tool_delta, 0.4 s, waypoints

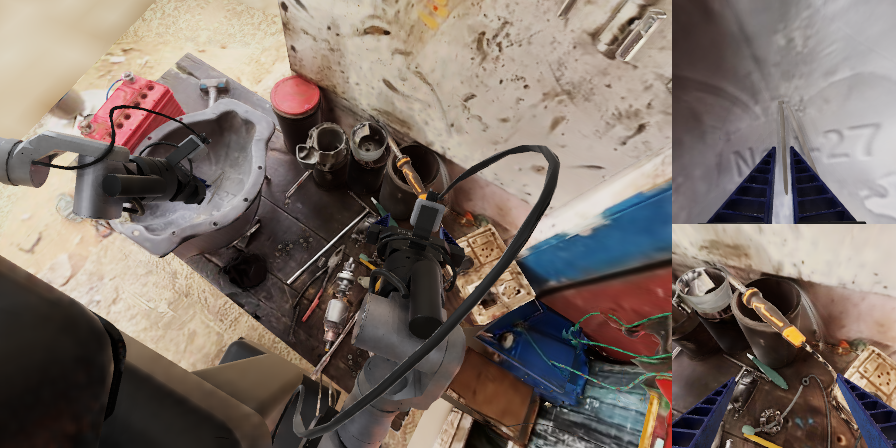R 148 576 209, 23 58 78, 96 0 -28, 103. L -335 694 360, 22 87 45, 74 15 -66, 16. Camera 778, -1 94 34, 100 1 0

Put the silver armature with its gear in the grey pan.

R498495496500491500500 L504490484500501498501
